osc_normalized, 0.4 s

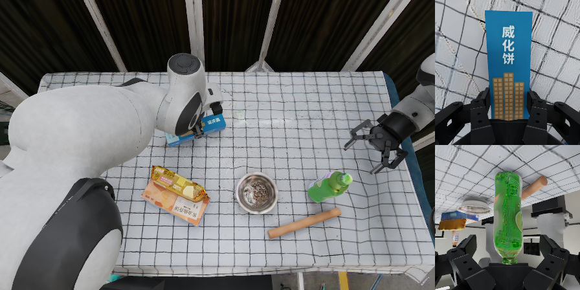R 495 -379 158, -66 61 -43, -68 -73 0, 85. L 578 112 67, 0 0 -100, -89 -45 0, 46. Camera 223 2 852, 36 3 -93, 12 -99 1

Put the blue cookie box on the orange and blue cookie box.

[0.000, 0.000, 0.000, 0.000, 0.000, 0.000, -1.00, -0.115, 0.016, 0.381, 0.000, 0.000, 0.000, -0.07]
